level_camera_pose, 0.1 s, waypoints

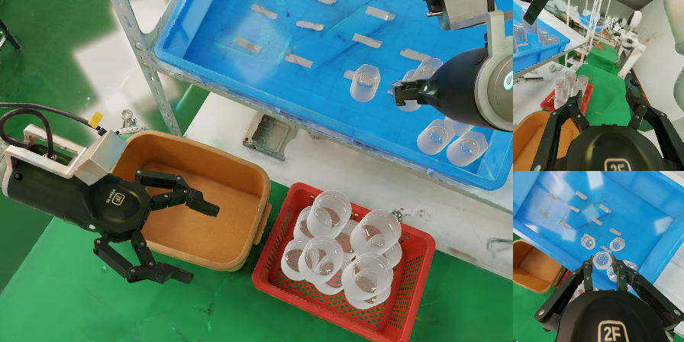R 214 491 325, 2 83 56, 98 -11 14, 40. L -61 533 120, 91 24 -33, -23 -34 -91, 95. Camera 886, 0 92 38, 100 0 0
R553623331502583556598489514040 L485633280591524467477466409095

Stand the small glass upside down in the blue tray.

R554627332501583556598489514000 L485633280591524468477466409095
